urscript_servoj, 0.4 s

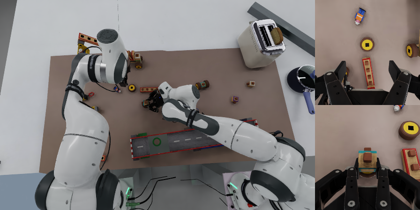R joints 26 38 19 -93 50 154 -88, 546 186 50, 5 71 -71, 100 -7 0, 32. L joints -21 22 8 -84 -3 106 -89, 665 285 177, 0 0 -100, 98 -19 0, 78. Camera 324 140 934, 23 -2 -97, -5 -100 1
servoj([0.4608, 0.6620, 0.3306, -1.6216, 0.8808, 2.6958, -1.5299]) # right
rq_move(163) # right
servoj([-0.3751, 0.3892, 0.1425, -1.4584, -0.0472, 1.8476, -1.5523]) # left
rq_move(29) # left

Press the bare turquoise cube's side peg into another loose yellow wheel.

servoj([0.4784, 0.6624, 0.3203, -1.6143, 0.8642, 2.6815, -1.5168]) # right
rq_move(255) # right
